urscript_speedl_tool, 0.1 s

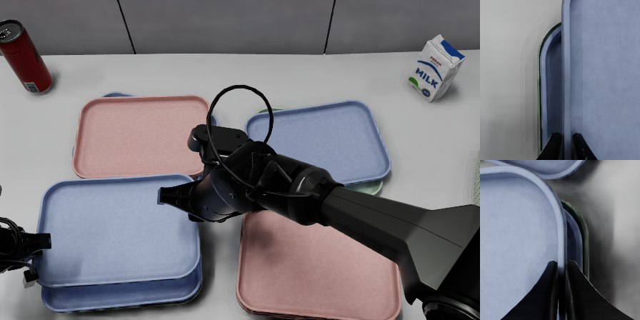R -72 637 283, -36 90 23, 93 36 7, 5. L -303 629 218, 22 92 34, 96 -26 8, 4. Camera 724, -1 87 50, 100 1 0

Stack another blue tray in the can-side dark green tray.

speedl(in_tool([-0.027, -0.003, 0.003, 0.00, 0.00, 0.00]), a=5) # right
rq_move(255) # right
speedl(in_tool([-0.033, -0.006, -0.001, 0.00, 0.00, 0.00]), a=5) # left
rq_move(255) # left
